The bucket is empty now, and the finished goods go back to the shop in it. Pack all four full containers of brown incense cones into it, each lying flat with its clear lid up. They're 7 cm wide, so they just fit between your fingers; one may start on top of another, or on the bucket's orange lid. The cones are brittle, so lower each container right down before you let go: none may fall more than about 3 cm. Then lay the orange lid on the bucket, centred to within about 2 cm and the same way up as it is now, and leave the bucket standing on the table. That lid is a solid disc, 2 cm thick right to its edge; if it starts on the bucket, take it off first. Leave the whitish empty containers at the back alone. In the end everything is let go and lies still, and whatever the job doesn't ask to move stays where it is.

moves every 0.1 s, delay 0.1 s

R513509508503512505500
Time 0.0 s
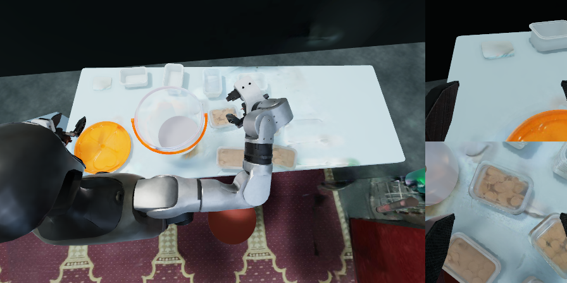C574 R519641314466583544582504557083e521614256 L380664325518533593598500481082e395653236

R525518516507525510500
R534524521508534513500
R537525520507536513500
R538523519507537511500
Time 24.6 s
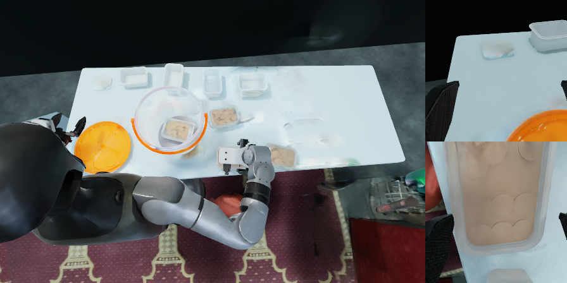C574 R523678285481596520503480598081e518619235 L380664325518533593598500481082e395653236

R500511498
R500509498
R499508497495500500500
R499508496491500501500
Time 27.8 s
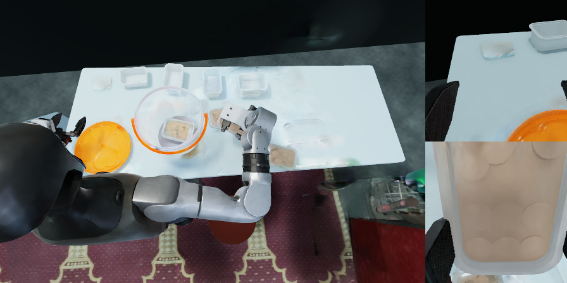C574 R524656309486593534545475586071e522613250 L380664325518533593598500481082e395653236

R479449534513516514490
R473450529512512514490
R463453521510505514490
R456456515508499513490
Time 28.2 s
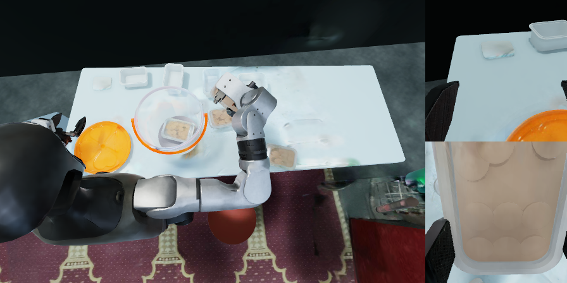C574 R516638322481583552563470571071e522610257 L380664325518533593598500481082e395653236

R453466506504494512490
R453471501503491510490
R466483498501493507490
R479490498500495504490
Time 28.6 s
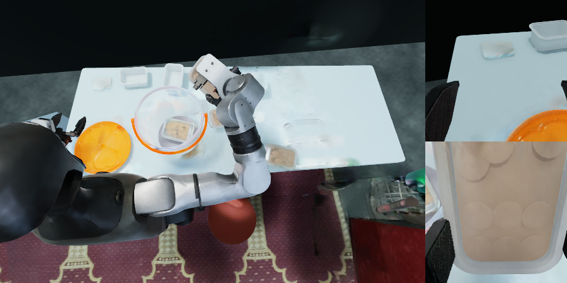C574 R500626325466576556562473574071e521606262 L380664325518533593598500481082e395653236

R492496499
R496496500
R499496501
R499496501
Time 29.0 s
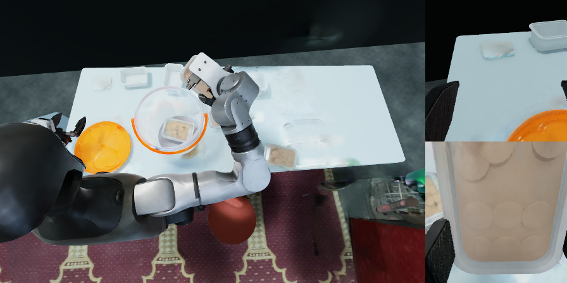C574 R497625325462575554561476576071e521605263 L380664325518533593598500481082e395653236

R500496501
R500496501
R500496502
R500496502
R499496502
R499496501
R499496501
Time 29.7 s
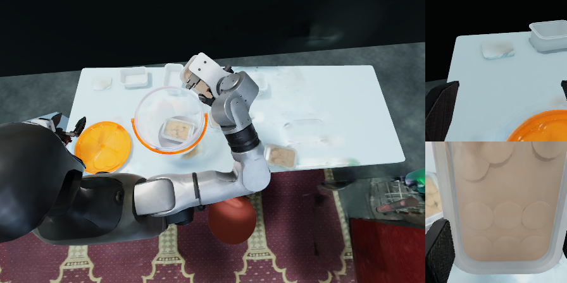C574 R497625325463575554561476576071e521605263 L380664325518533593598500481082e395653236

R500495501
R500495501
R500495501
R480500495499492500490
R461504488497485500490
R450512482493480499490
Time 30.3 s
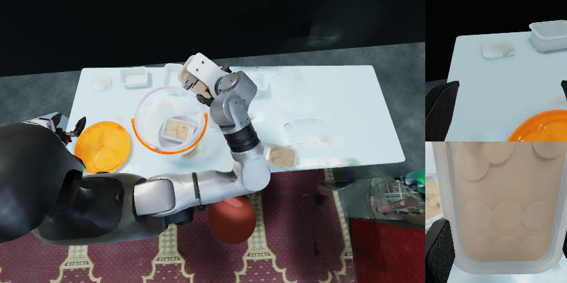C574 R493625324460575552557476579071e520605264 L380664325518533593598500481082e395653236

R452520478491480497490
R462531478488483493490
R469539479486485491490
R481548482485489488490
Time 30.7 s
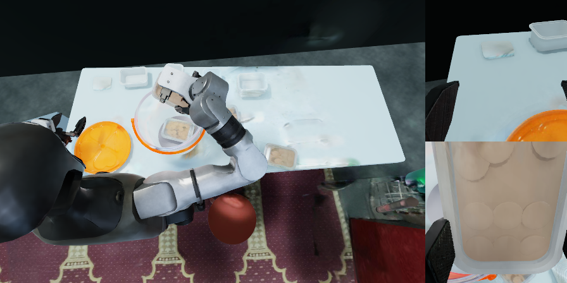C574 R477631318453581535536482592071e519605269 L380664325518533593598500481082e395653236

R488554483484491487490
R498555487487494484490
R501553491489495483490
R504549493492496483490
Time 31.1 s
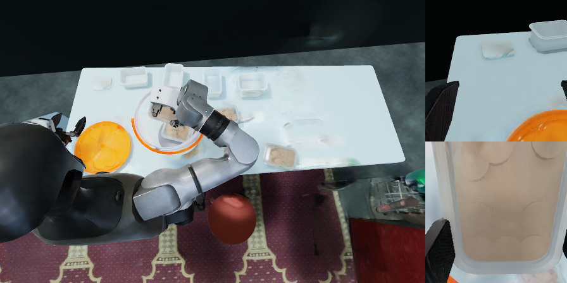C574 R472649311462591513523496597071e516608276 L380664325518533593598500481082e395653236

R505545495494496484490
R507538498496497487490
R505533500498497490490
R504524503500498494490
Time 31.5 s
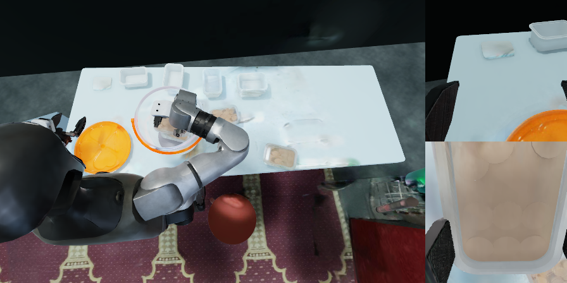C574 R473666308478597502518502598071e512614281 L380664325518533593598500481082e395653236

R501518504501498497490
R501510505502499498490
R499506505503499499490
R500502505503499499514
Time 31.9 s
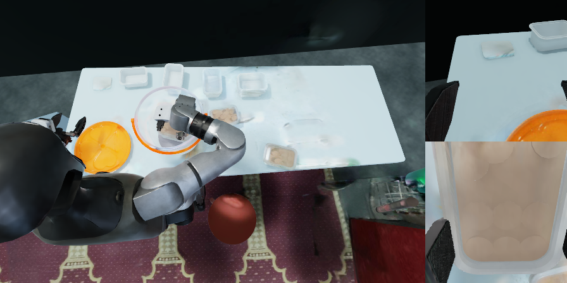C574 R474671308480598500517503599071e511617282 L380664325518533593598500481082e395653236

R499501505502499500512
R499499505502499500511
R499499504
R499498504
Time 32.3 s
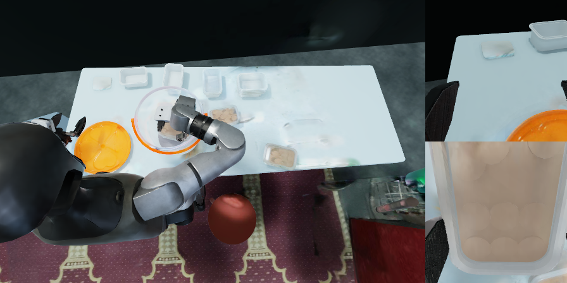C574 R474672308480598501517502599081e511617282 L380664325518533593598500481082e395653236

R499498504
R499497504
R499497504
R499497504
R499498504
R499498504
R499498504
R499498503
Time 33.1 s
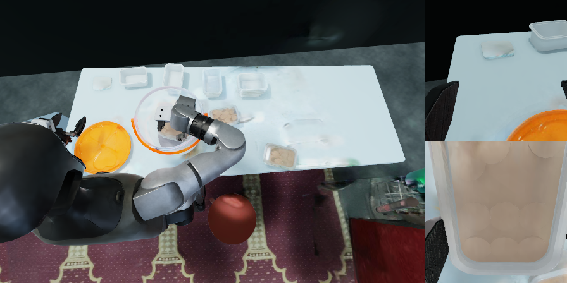C574 R474672308480598501516502599081e511617282 L380664325518533593598500481082e395653236

R499498503
R499498503
R500484503
R501470503
R501456506504498502500
R499451506506496504500
R498447512509494507500
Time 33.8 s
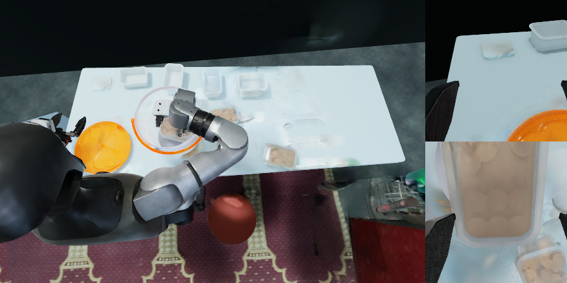C574 R475661311481598506515497599081e512611281 L380664325518533593598500481082e395653236

R497444516512492508500
R502444525514493509500
R507443532516494509500
R518450539516497508500
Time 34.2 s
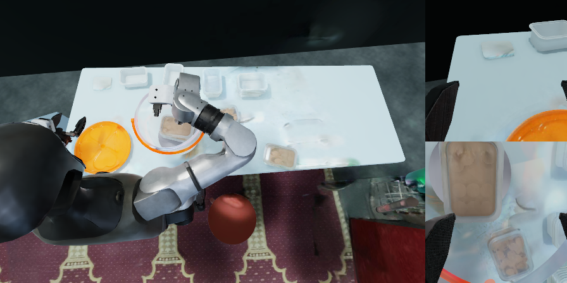C574 R476643317472594518508483598081e515603278 L380664325518533593598500481082e395653236

R526456543516499507500
R537470542515499504500
R543482537513499501500
R547499527509497497500
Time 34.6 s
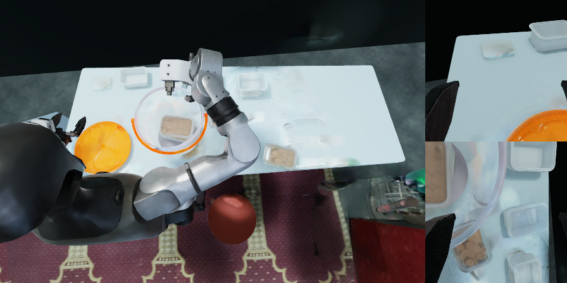C574 R485631330465588532507468595081e516601276 L380664325518533593598500481082e395653236

R547510519506495495500
R545527506502492493500e502503496
R542538497500490492500e503505495
R538547486497490492500
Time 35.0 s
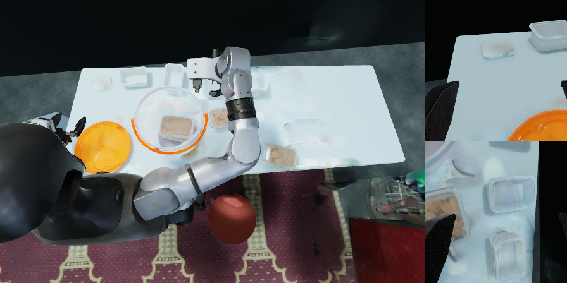C574 R504640335471590533496464593081e517604274 L380664325518533593598500481082e395653236

R532549480495490494500
R527549476496490494500
R524550474496490495500
R517546480498492496500
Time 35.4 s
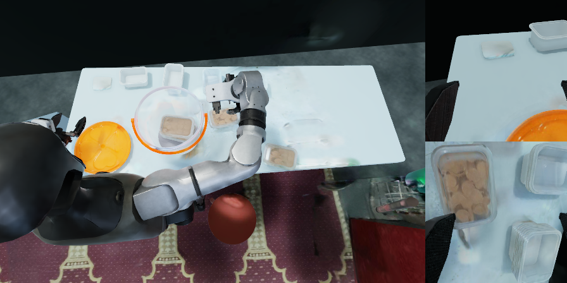C574 R513656327473593524485471594081e518607272 L380664325518533593598500481082e395653236

R511541487499494497500
R506527495500497498500
R504517498
R503507500
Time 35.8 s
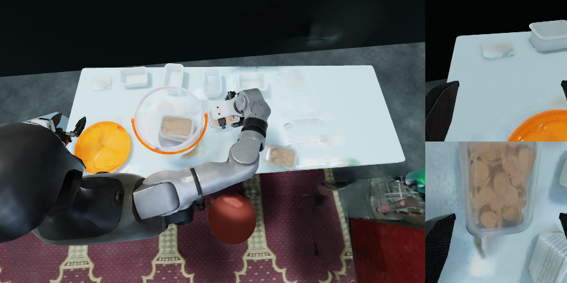C574 R516670322474594520477473594081e517612272 L380664325518533593598500481082e395653236

R502502501
R502500501
R502500500
hold
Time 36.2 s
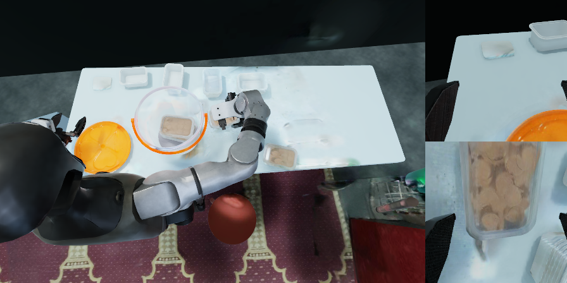C574 R516671322474594521477473594081e517613272 L380664325518533593598500481082e395653236

R501498501
R502499501
R502499501
R502499501
R501498500
R501498500
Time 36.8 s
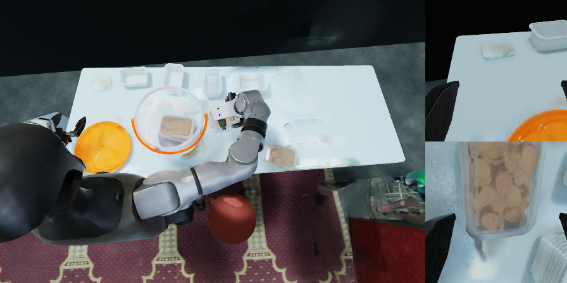C574 R516671322474594521477473594081e517613272 L380664325518533593598500481082e395653236

R501498501
R504498501
R504498501
R504502501
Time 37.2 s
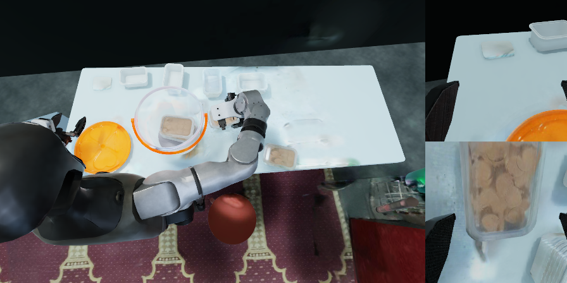C574 R516671322474594521477473594081e517613273 L380664325518533593598500481082e395653236

R505506502
R504514501
R502518501
R500517506
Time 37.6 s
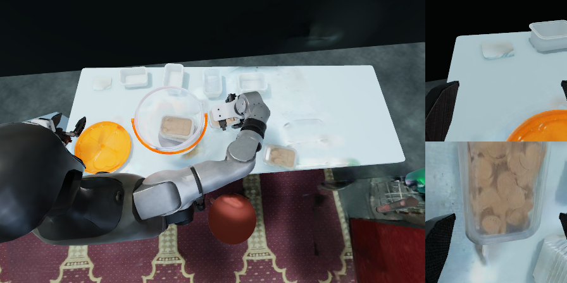C574 R516675322474594521477473593081e516616274 L380664325518533593598500481082e395653236

R500513511
R501509512
R504510504
R505510499
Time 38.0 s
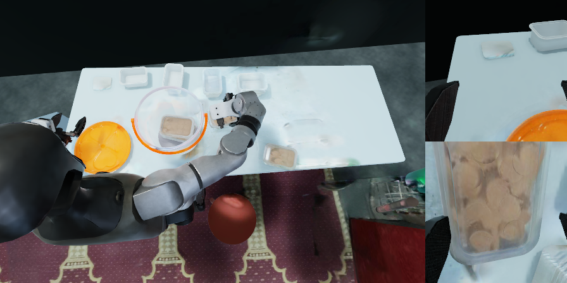C574 R515679326473594521477472593081e512620279 L380664325518533593598500481082e395653236

R504508498
R502507498
R502507498
R502505499
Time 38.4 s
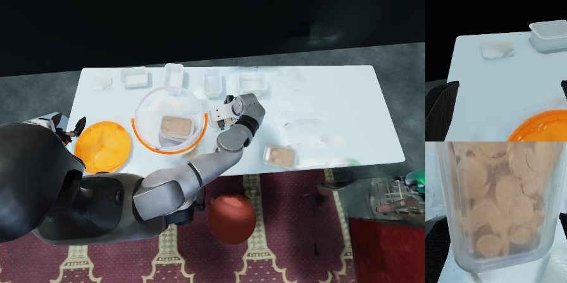C574 R515682326474594521477473594081e510621281 L380664325518533593598500481082e395653236

R502504498
R502502499e500501499
R502502499500501499460
R502502500500501499460
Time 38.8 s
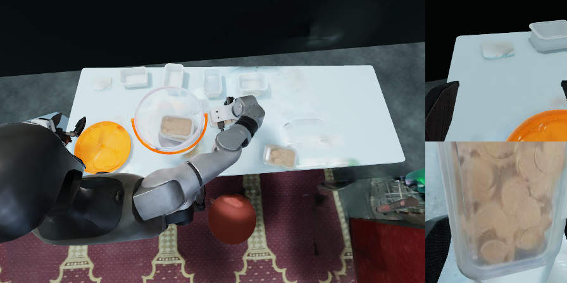C574 R515684325474594521478473594077e509622282 L380664325518533593598500481082e395653236

R501501500500500499460
R502501500500501500460
R501500500500501500460
hold
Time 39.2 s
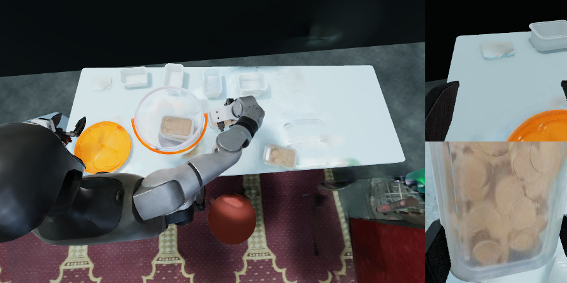C574 R515684325474594522478473593072e509622281 L380664325518533593598500481082e395653236

hold
R502501499
R502501499
R501485500
